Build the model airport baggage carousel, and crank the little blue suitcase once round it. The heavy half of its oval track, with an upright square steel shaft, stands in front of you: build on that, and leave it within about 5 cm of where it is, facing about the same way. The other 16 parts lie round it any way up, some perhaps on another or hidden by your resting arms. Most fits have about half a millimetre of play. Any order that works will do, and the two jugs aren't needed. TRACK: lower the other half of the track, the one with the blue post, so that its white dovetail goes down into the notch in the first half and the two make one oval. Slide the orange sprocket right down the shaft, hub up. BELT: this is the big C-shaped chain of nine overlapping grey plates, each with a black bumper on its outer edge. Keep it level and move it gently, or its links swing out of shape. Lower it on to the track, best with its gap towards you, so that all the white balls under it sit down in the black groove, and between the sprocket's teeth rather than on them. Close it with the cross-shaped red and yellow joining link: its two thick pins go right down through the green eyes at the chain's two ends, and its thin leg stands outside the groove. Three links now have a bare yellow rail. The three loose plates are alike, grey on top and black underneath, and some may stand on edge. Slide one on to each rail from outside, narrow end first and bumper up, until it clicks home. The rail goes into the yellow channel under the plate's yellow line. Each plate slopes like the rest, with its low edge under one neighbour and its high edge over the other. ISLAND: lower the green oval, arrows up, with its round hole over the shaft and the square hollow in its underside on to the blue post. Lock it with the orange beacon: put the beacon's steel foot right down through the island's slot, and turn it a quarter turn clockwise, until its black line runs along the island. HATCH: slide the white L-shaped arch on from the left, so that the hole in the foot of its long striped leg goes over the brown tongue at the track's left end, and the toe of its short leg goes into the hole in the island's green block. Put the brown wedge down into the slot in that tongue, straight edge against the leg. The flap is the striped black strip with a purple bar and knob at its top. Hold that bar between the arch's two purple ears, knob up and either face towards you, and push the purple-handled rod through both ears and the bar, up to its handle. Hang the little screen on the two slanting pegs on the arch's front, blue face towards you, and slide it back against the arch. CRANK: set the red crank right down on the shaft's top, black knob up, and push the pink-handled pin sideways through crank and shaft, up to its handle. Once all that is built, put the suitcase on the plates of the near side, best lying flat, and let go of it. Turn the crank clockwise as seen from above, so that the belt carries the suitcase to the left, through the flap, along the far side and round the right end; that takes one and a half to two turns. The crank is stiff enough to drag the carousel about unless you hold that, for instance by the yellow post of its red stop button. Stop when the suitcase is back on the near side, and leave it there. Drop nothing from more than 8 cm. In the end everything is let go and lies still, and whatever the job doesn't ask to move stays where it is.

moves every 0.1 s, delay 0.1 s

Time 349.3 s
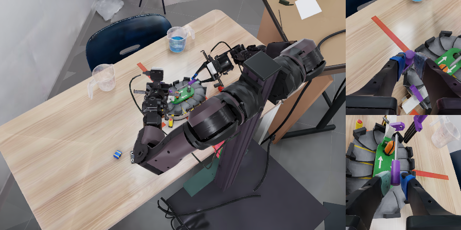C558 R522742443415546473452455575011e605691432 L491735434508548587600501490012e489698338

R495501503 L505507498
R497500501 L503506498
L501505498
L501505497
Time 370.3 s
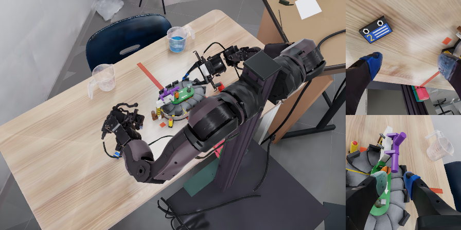C558 R515736436414543473453452574022e604692432 L470753382522595521522474594072e489695330

L489509488489487490500
L490508490490488491500e496502520
L493505495494492495500e499503514
L495504499496493495500
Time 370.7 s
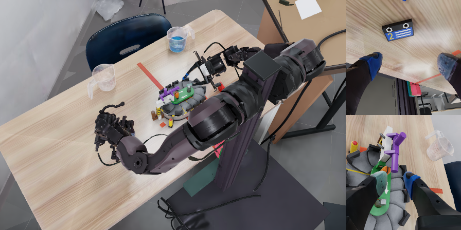C558 R515736436414543473453452574022e604692432 L466757377530595511505487599072e487695335

L495504496495493494500
L494505495495494495500
L496504497496495496500
L498502500498497498500
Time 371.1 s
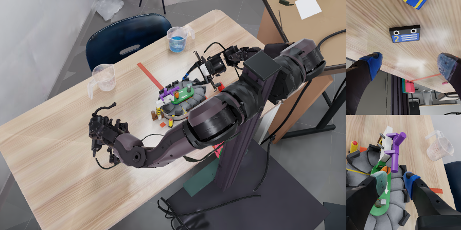C558 R515736436414543473453452574022e604692432 L464758375536593509494493600072e486694340

L498502499498498498500
L498503497496497497500
L497504496495496497500
L498502500497497497500
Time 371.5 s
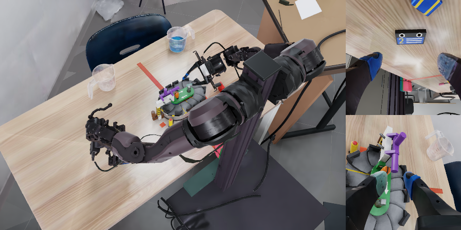C558 R515736436414543473453452574022e604692432 L463760373539592506489498599072e485694343

hold
L500500503
hold
hold
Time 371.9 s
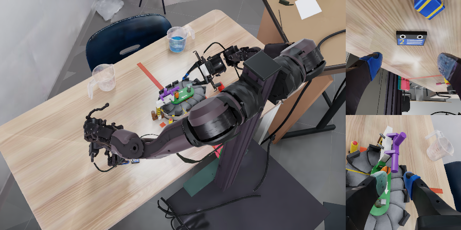C558 R515736436414543473453452574022e604692432 L462760373541591506487499599072e485693345

hold
hold
hold
hold
